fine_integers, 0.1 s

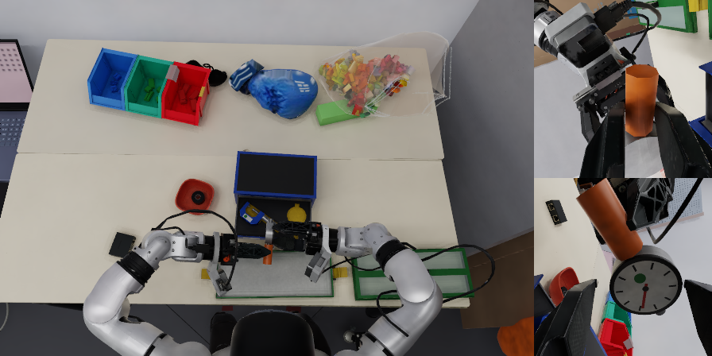R 268 -8 194, 6 100 2, 26 -3 96, 56. L 233 17 191, 2 -97 -25, 26 25 -93, 16. Camera 63 20 1018, 37 0 -93, 3 -100 2
26791,-793,19370,-3398,-20748,-21292,5565,23262,1655,19084,2924,23356,-17990,1623

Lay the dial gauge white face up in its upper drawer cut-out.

26894,-517,19593,-3395,-20724,-21324,1608,23242,1663,19098,2968,23363,-18010,0
